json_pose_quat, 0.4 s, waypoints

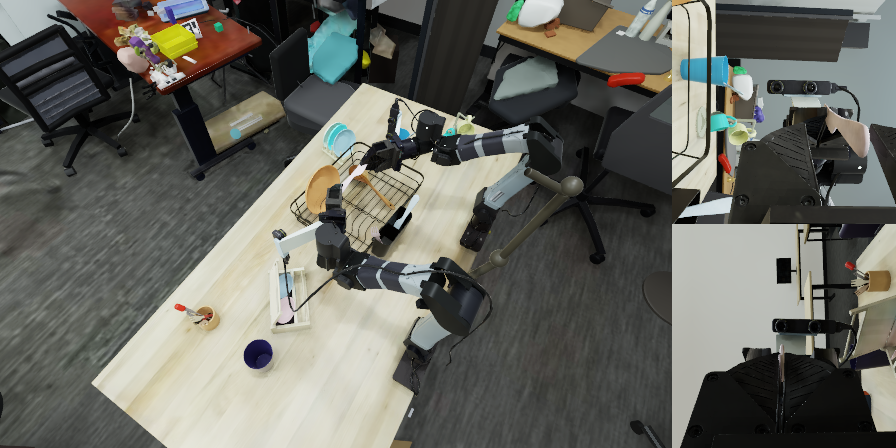R 371 -60 295, 61 79 0, 0 0 -100, 2. L 378 71 283, 44 -90 -1, 4 0 100, 47. Camera 63 583 1060, 29 -46 -84, -85 -53 0
{"right": {"position": [0.371, -0.060, 0.295], "rotation": [0.668, -0.670, 0.229, -0.229], "gripper": 0.002}, "left": {"position": [0.378, 0.071, 0.283], "rotation": [0.687, 0.690, 0.172, 0.148], "gripper": 0.047}}

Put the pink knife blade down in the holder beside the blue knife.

{"right": {"position": [0.370, -0.060, 0.294], "rotation": [0.664, -0.673, 0.232, -0.228], "gripper": 0.000}, "left": {"position": [0.381, 0.068, 0.293], "rotation": [0.690, 0.687, 0.165, 0.158], "gripper": 0.048}}
